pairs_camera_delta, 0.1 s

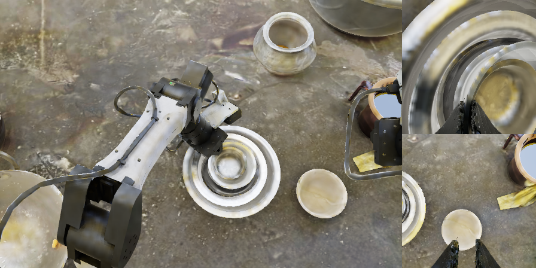R 296 4 567, -3 -8 100, 100 -4 2, 16. L 37 36 798, 45 43 78, 63 47 -62, 8. Camera 825, 0 -42 -91

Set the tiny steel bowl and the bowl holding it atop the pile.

R: position x=+0 y=+0 z=+0 rotation rx=+0.0 ry=+0.0 rz=+0.1 grip=-1 | L: position x=-3 y=+6 z=+0 rotation rx=-2.2 ry=+1.0 rz=+0.0 grip=-8
